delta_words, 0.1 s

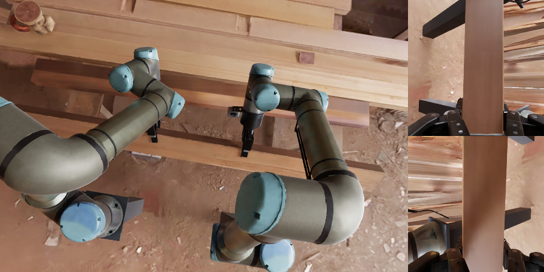R 229 1012 143, -7 67 -74, 13 74 66, 47. L -102 1027 194, 7 65 -75, -13 -74 -66, 47. Camera 1863, 8 98 19, 100 -8 0

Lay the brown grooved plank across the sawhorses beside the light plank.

R down 2 away 1 tipaway 0 close 41 L down 3 away 1 tipaway 0 close 40
